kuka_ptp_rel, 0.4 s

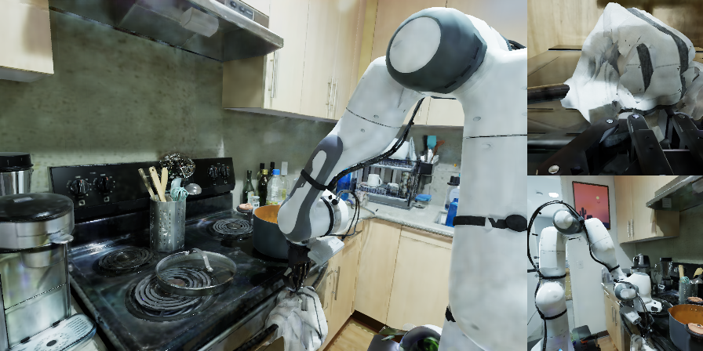R joints -6 6 -16 -151 1 157 -21, 396 -166 -35, 0 0 -100, 5 100 0, 20. Camera 77 464 432, 58 -79 -17, -80 -60 6

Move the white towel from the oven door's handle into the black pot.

PTP_REL {A1 -1.60, A2 -14.34, A3 1.79, A4 3.57, A5 -4.77, A6 -17.65, A7 3.57}
GRIP(0.0)
